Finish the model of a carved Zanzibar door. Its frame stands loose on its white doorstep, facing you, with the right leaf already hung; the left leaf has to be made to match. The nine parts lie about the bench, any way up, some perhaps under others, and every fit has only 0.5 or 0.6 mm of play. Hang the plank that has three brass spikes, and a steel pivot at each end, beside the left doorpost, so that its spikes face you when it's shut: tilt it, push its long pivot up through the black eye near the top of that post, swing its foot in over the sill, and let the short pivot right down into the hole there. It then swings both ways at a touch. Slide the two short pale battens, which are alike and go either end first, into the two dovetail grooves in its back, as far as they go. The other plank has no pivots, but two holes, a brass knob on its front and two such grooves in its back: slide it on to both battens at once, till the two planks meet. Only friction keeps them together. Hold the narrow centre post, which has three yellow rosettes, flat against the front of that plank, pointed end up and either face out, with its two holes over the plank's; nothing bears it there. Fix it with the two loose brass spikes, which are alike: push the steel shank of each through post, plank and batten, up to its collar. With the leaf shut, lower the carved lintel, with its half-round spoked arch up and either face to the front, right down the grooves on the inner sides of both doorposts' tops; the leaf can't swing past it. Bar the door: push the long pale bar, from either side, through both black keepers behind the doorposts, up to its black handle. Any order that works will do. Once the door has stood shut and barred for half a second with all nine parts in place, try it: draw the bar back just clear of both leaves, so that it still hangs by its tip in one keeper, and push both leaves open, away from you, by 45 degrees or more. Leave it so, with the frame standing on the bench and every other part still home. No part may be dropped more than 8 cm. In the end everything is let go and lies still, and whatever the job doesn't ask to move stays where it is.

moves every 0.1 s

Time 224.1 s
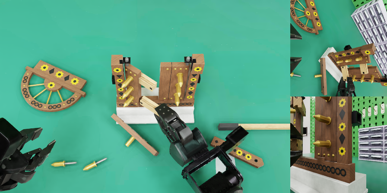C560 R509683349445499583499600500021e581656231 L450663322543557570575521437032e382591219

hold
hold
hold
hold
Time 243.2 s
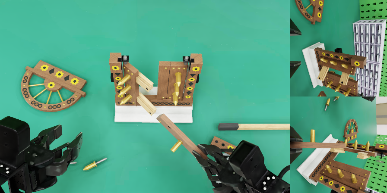C560 R529678320438545564567487573012e633612248 L462667327540545580591487461046e386589241

R527493499501497509490 L508504504499494492500
R540495502501498508490e515491473 L512506503498494490500
R527499501500499505490 L507506501498496494500
R526497501501499506490 L509506502499496493500
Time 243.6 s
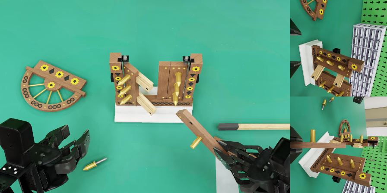C560 R540675321431536563565493576012e637609240 L465669328539541582592476469046e389592247

R528493499501497509490 L510505505499494489500
R533497502500498507490 L512507502498495490500
R526499501500498505490 L513508503498494488500
R521497500501498505490 L516508506499492484500
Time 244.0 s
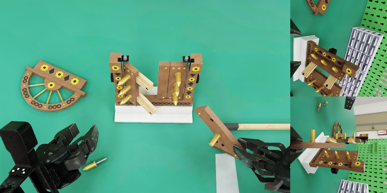C560 R551672321425528560562499578012e639607237 L470670331538535586588459478046e393598253

R514499500 L518511505498492483500e516530512
R506502500 L519512504498493483500e516531508
L518509505498493483500
L518509504498493483500
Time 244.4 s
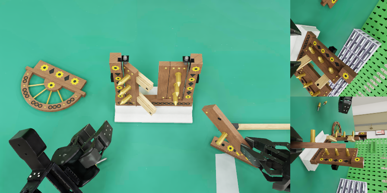C560 R553672322425527560562500578012e640607236 L477674334536528589577438488046e400610258

R499500498 L518508505499494482500
R499500498 L519509505499494482500
L518509506499494482500
L518508506499494482500
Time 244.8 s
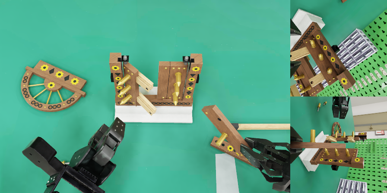C560 R553672321424527560562500578012e640607236 L484677337535519592559419494046e408621259

L517508506499494482500
L518507506499495482500
L517507507499496481500
L516507507499496481500e516527483
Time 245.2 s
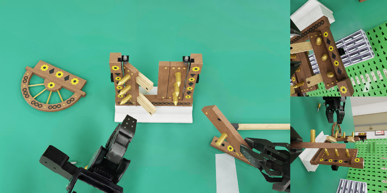C560 R553672321424527560562500578012e640607236 L492679339533510594536407498046e415631256

L514507507499496483500
L511507505499496485500
L508505505499497488500
L507504504500498490500
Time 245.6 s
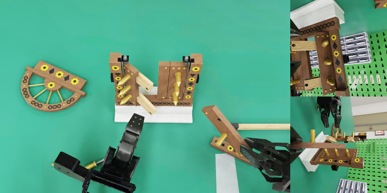C560 R553672321424527560562500578012e640607236 L497681341531504595516401499046e421639251

L506503504500498492500
L505504503499498493500
L505503503500499493500
L503502502500499496500
